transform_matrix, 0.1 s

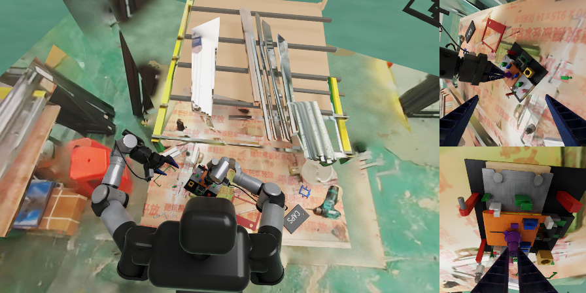R 400 31 77, 10 24 -97, -92 38 1, 13. L 383 216 226, -26 -69 -68, -21 73 -66, 103. Camera 10 -49 1379, 42 1 -91, 5 -100 1
right matrix: -0.372 -0.923 0.095 0.400 -0.891 0.384 0.242 0.031 -0.260 0.006 -0.966 0.077; gripper: 0.013
left matrix: -0.945 -0.206 -0.255 0.383 0.027 0.725 -0.688 0.216 0.327 -0.657 -0.680 0.226; gripper: 0.103

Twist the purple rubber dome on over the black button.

right matrix: -0.378 -0.920 0.105 0.400 -0.890 0.392 0.234 0.031 -0.256 -0.005 -0.967 0.071; gripper: 0.000
left matrix: -0.945 -0.206 -0.255 0.383 0.028 0.725 -0.688 0.216 0.327 -0.657 -0.679 0.226
